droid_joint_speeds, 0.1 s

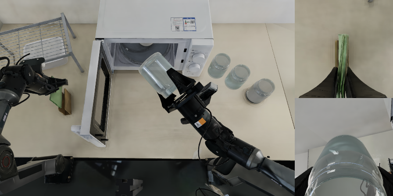R joints 48 49 -19 8 -42 100, 211 -87 363, 70 67 25, -4 39 -92, 74. L joints 5 79 -52 1 54 -4, 279 333 157, 24 5 -97, 18 -98 0, 7. Camera -47 -48 866, 38 2 -93, 1 -100 -2

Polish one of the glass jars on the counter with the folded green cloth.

[0.00, 0.00, 0.00, 0.00, 0.00, 0.00, 0.66, 0.00, -0.01, -0.01, 0.00, 0.01, 0.00, 1.00]
